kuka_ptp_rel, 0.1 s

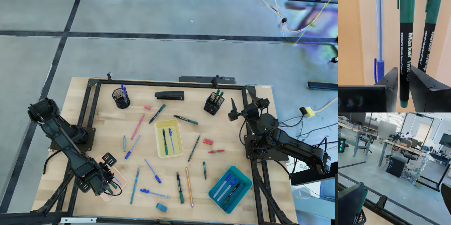R joints -23 3 1 3 47 -19, 191 -338 203, 94 33 0, 32 -90 31, 80. L joints -49 88 46 -50 -1 -11, -174 315 40, 3 2 -100, -78 63 -1, 11. Camera -298 -6 1039, 42 1 -91, 5 -100 1

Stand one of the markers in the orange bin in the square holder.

L: PTP_REL {A1 -0.02, A2 -0.62, A3 0.89, A4 -1.53, A5 0.00, A6 -0.04}
L: GRIP(0.0)
